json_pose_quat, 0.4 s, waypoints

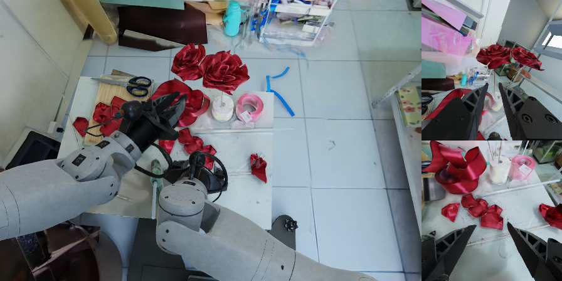R 433 78 38, 57 -6 -82, -10 -100 0, 71. L 557 142 172, 84 -50 -21, -42 -84 34, 27. Camera 269 41 734, 32 3 -95, 11 -99 1
{"right": {"position": [0.433, 0.078, 0.038], "rotation": [0.014, 0.952, -0.047, 0.303], "gripper": 0.071}, "left": {"position": [0.557, 0.142, 0.172], "rotation": [0.271, 0.774, -0.073, 0.567], "gripper": 0.027}}

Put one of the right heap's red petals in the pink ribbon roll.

{"right": {"position": [0.445, 0.076, 0.016], "rotation": [0.015, 0.952, -0.048, 0.303], "gripper": 0.070}, "left": {"position": [0.557, 0.141, 0.172], "gripper": 0.028}}
